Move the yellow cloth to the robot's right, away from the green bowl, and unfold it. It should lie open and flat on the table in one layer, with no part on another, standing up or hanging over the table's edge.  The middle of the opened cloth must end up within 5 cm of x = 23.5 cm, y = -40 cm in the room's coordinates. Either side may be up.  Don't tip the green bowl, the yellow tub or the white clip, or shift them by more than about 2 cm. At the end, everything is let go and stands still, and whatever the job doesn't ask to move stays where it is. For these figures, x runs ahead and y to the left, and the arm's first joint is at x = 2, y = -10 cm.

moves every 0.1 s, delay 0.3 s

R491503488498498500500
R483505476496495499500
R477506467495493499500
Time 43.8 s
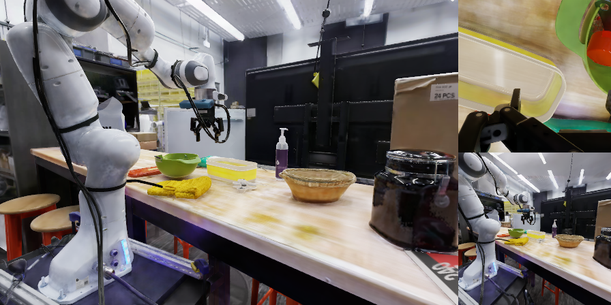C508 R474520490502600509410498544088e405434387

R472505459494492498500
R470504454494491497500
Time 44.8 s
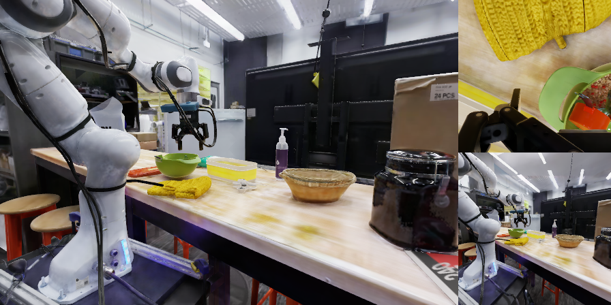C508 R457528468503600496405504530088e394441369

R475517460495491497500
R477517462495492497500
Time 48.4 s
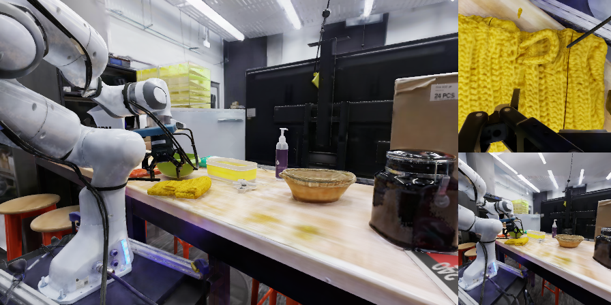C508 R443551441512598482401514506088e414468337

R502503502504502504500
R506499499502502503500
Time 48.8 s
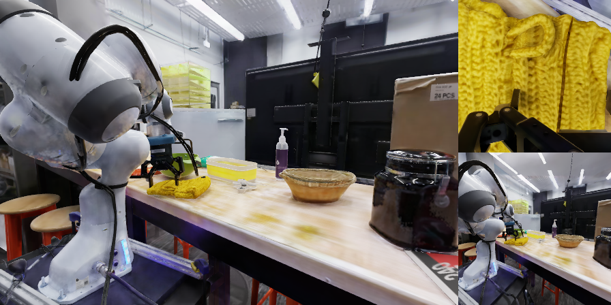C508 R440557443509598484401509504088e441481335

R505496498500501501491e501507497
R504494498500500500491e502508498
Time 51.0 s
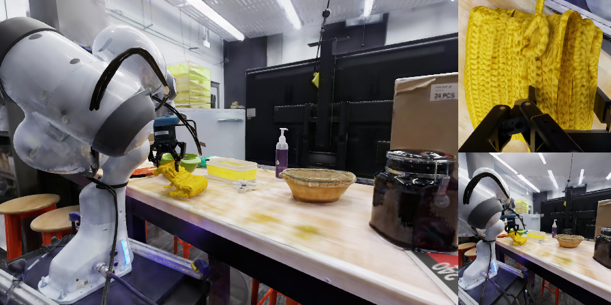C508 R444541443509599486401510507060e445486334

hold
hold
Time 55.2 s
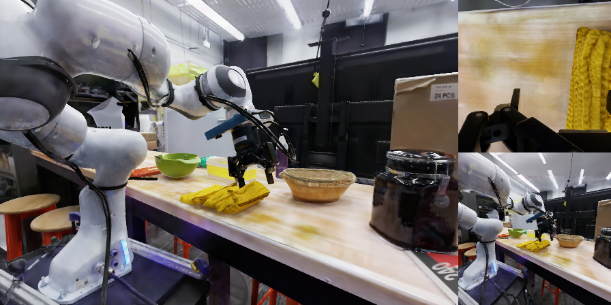C508 R518544392517592464428537558088e422474333

R536513482510500508500e519504502
R537512482513501511500
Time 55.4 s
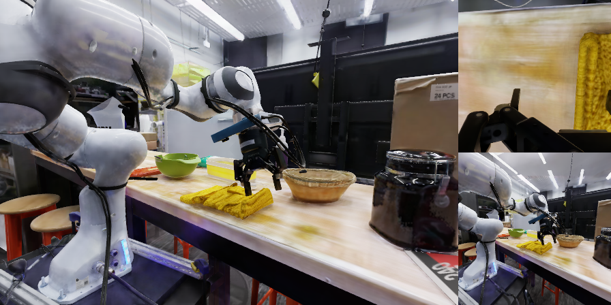C508 R522545389515593466427533560088e423475332

R528495489515501514500
R520479495515502514500
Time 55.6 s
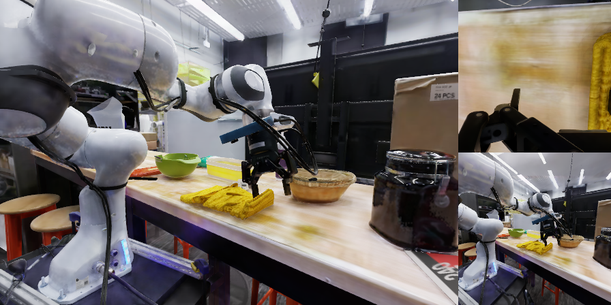C508 R526546385512594469427529561088e425476332

R501462508513502513500
R487451518511502512500
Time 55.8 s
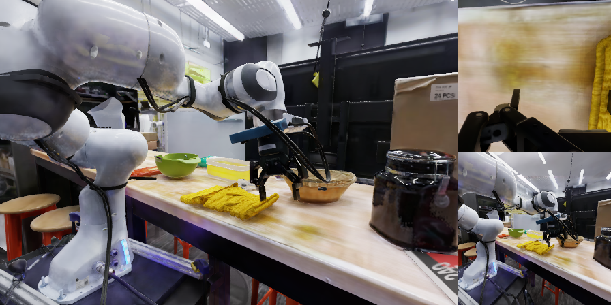C508 R531547382505597476425519564088e428477332

R475445525506501508500
R470442526502500504500e491473514
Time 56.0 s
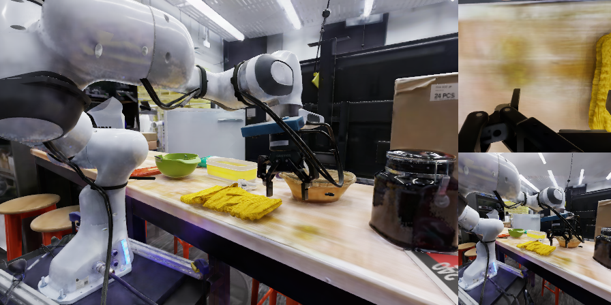C508 R532542382498599484425509566088e430477333

R478462517e490477511
R487482506
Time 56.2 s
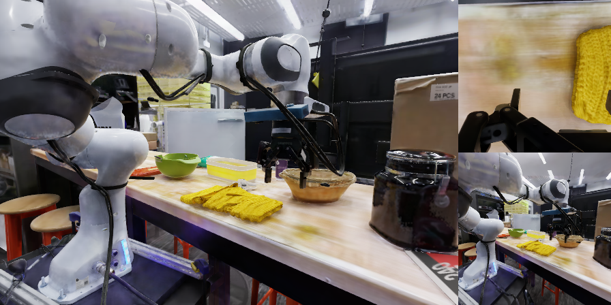C508 R529533387492599490425501567088e431475334

R494499496498503501500
R497507493499503502500
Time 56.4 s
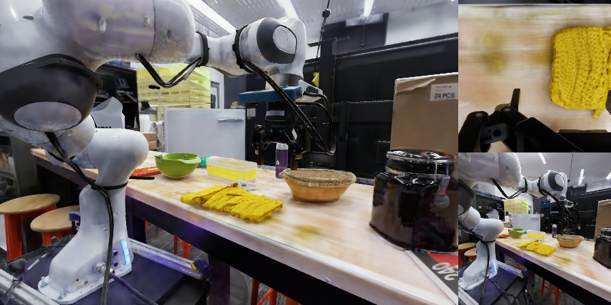C508 R525523392492599491424500565088e431472336

R498508494500503501500
R499506497
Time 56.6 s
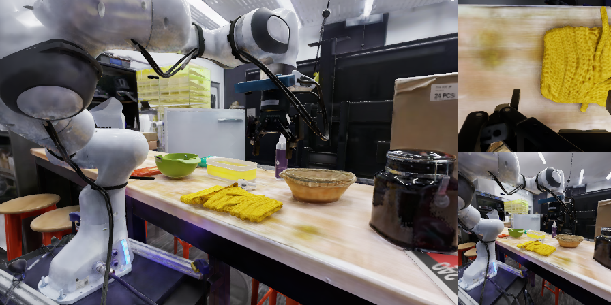C508 R524521392492599489424501565088e430470337

R500504500
R500502503
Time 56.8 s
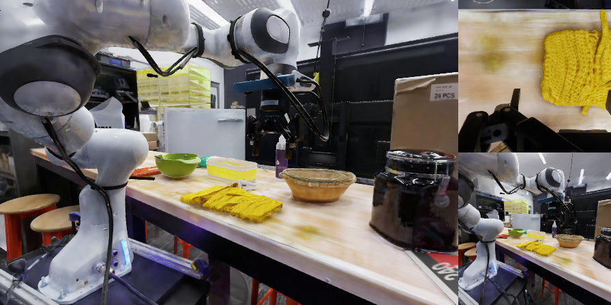C508 R523522391491599489425500566088e429469337

R500501504
R501501504
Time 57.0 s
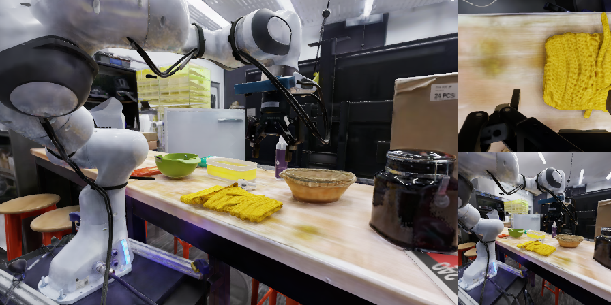C508 R523523390490599489426500567088e429469337

R502500503
R502499502
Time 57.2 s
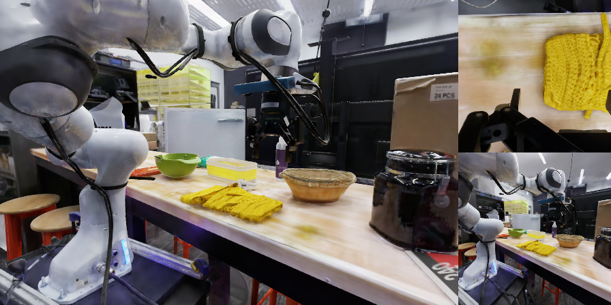C508 R523523390490599489426500567088e429469337

hold
hold
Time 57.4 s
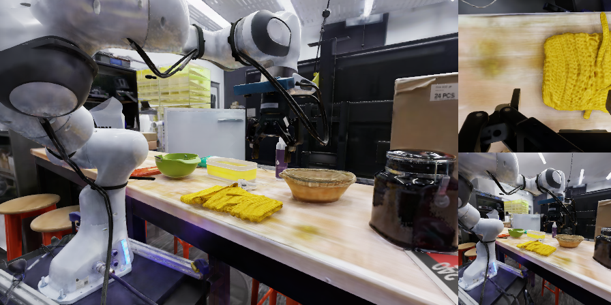C508 R523523390490599489426500567088e429469337

hold
hold
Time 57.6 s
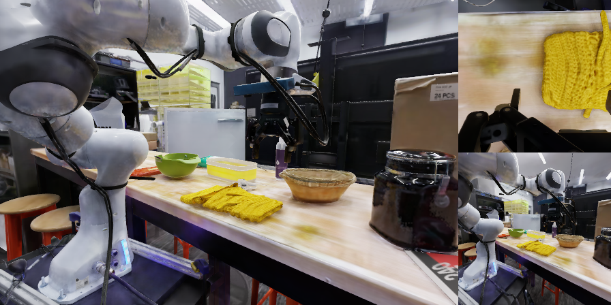C508 R523523391491599489426500567088e429469337

hold
hold
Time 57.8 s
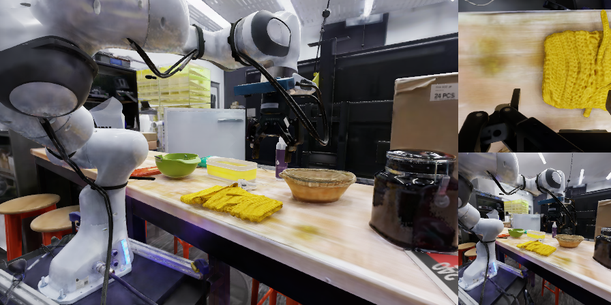C508 R523523391491599489426500567088e429469337

hold
hold
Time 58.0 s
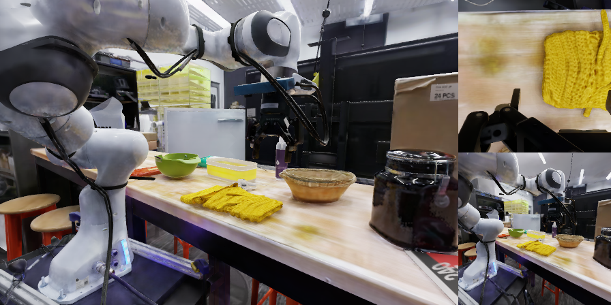C508 R523523391491599489426500567088e429469337

hold
hold
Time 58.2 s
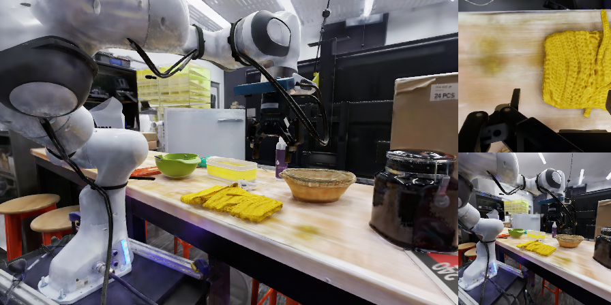C508 R523523391491599489426500567088e429469337

hold
hold
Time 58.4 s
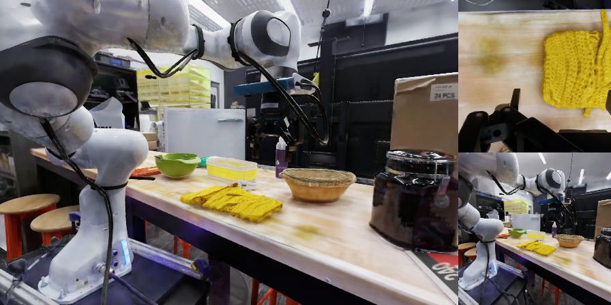C508 R523523391491599489426500567088e429469337

hold
hold
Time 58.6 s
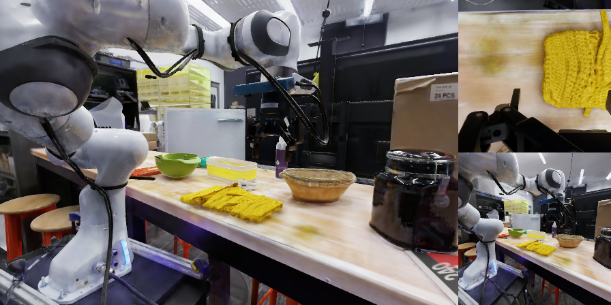C508 R523523391491599489426500567088e429469337

done
